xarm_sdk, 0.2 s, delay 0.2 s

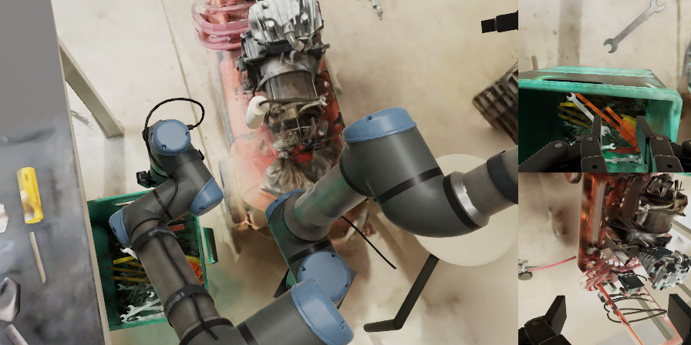R -43 -650 829, 60 1 -80, 55 72 43, 88. L 445 -172 376, 14 16 -98, -74 -64 -21, 32. Camera 80 4 1716, 13 -23 -97, -88 -48 0
right.set_servo_cartesian([-43.2, -650.2, 828.7, 151.8, 25.4, 129.9])
right.set_gripper_position(850)
left.set_servo_cartesian([445.3, -171.9, 376.2, -167.8, 1.6, -48.8])
left.set_gripper_position(309)

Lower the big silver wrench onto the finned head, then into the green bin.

right.set_servo_cartesian([-48.8, -651.8, 826.7, 151.9, 25.6, 129.6])
left.set_servo_cartesian([495.4, -221.7, 273.8, -171.0, 12.3, -61.6])
left.set_gripper_position(311)
